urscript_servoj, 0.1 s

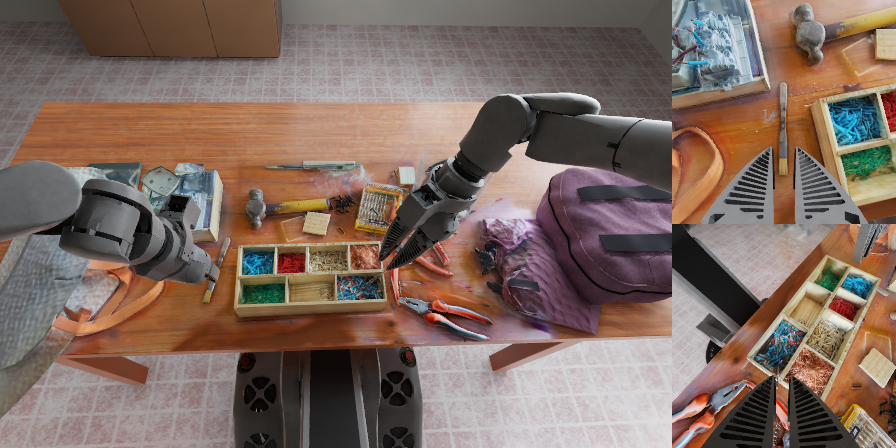R joints 9 -38 -125 -68 36 20 64, 495 -117 92, -22 40 -89, 83 55 4, 16. L joints -10 64 117 -108 -131 42 44, 486 252 57, 21 -3 -98, -18 -98 -1, 27. Camera 188 22 742, 52 -5 -85, -4 -100 3
servoj([0.1637, -0.6664, -2.1793, -1.1914, 0.6314, 0.3560, 1.1255]) # right
rq_move(220) # right
servoj([-0.1774, 1.1182, 2.0505, -1.8905, -2.2940, 0.7271, 0.7695]) # left
rq_move(198) # left

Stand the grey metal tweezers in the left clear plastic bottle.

servoj([0.2104, -0.8001, -2.2252, -1.3774, 0.5401, 0.3439, 0.9607]) # right
rq_move(230) # right
rq_move(199) # left
